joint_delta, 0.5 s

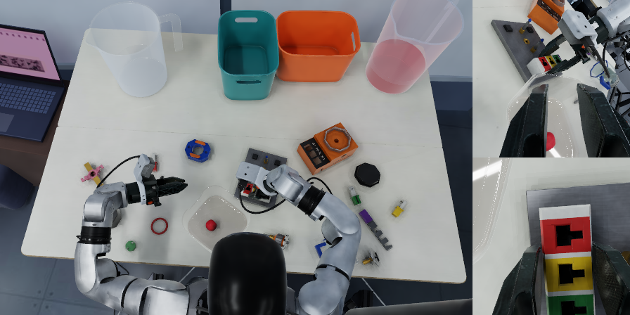R joints -77 -37 63 8 40 63 38, 313 -25 36, 10 40 -91, 96 -29 -2, 33. L joints -24 62 6 3 -66 58 -59, 280 157 155, 34 -90 -26, -65 -43 63, 20. Camera -16 21 990, 41 1 -91, 5 -100 1

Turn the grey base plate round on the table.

R521550425517538595393483 L500500500500500500500501
